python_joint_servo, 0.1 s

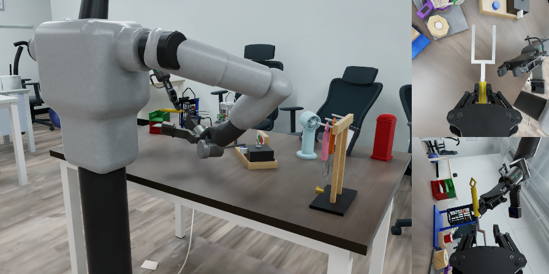R joints 69 34 -125 -94 -13 9 -60, 424 45 156, 52 81 26, -7 -27 96, 32. L joints -106 41 119 -78 -95 54 -41, 463 112 165, -7 -57 -82, -69 -56 45, 14. Camera -606 -781 417, 79 56 -26, 58 -81 0
right.servo_j([1.212, 0.593, -2.174, -1.639, -0.225, 0.149, -1.044])
right.gripper.move(0.032)
left.servo_j([-1.851, 0.720, 2.071, -1.367, -1.659, 0.938, -0.717])
left.gripper.move(0.014)

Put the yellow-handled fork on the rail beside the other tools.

right.servo_j([1.206, 0.516, -2.177, -1.562, -0.279, 0.157, -1.058])
left.servo_j([-1.852, 0.720, 2.072, -1.367, -1.659, 0.937, -0.718])
left.gripper.move(0.000)
